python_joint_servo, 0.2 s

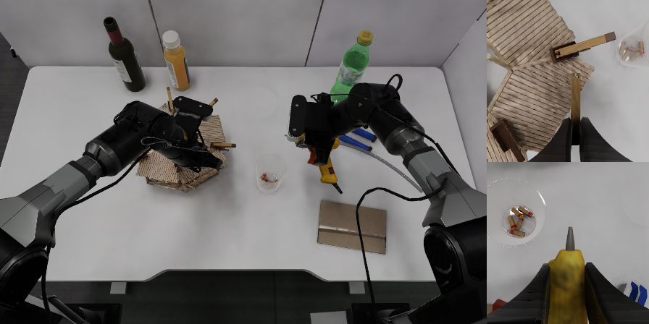R joints 16 103 -80 18 57 -77, 370 -134 170, 19 37 -91, 98 -11 16, 23. L joints -32 96 -75 -7 55 -4, 315 80 166, 16 -26 -95, -45 -88 16, 6. Camera -5 -8 859, 42 0 -91, 1 -100 0
right.servo_j([0.281, 1.799, -1.388, 0.320, 1.000, -1.352])
right.gripper.move(0.023)
left.servo_j([-0.550, 1.684, -1.307, -0.125, 0.959, -0.075])
left.gripper.move(0.006)

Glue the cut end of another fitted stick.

right.gripper.move(0.000)
left.servo_j([-0.545, 1.732, -1.367, -0.206, 0.906, 0.176])
left.gripper.move(0.000)
